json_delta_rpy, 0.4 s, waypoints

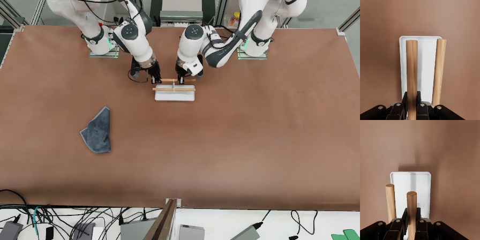R 343 -91 159, 1 20 -98, -100 2 -1, 15. L 345 20 162, 1 -16 -99, 100 -1 1, 15. Camera 870 38 1043, -32 -1 -95, -1 100 -1

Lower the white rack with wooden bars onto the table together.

{"right": {"position": {"x": -0.9, "y": 4.9, "z": -34.1}, "rotation": {"roll": 0.0, "pitch": 0.5, "yaw": 0.2}, "grip": 0.00}, "left": {"position": {"x": -1.9, "y": 5.9, "z": -34.3}, "rotation": {"roll": 1.0, "pitch": 0.6, "yaw": 0.0}, "grip": 0.00}}
